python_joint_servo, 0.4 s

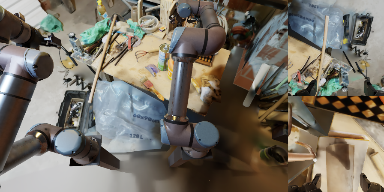R joints 79 -35 49 -103 -90 -86, 835 -325 63, -1 1 -100, -97 25 1, 74. L joints 73 -126 112 -102 -82 -15, 372 371 426, 47 1 -88, 0 100 1, 87. Camera -177 -30 962, 47 -1 -89, -5 -100 -2
right.servo_j([1.385, -0.618, 0.860, -1.803, -1.576, -1.496])
right.gripper.move(0.074)
left.servo_j([1.276, -2.199, 1.959, -1.783, -1.423, -0.255])
left.gripper.move(0.087)

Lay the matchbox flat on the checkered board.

right.servo_j([1.462, -0.800, 1.148, -1.970, -1.626, -1.386])
left.gripper.move(0.088)
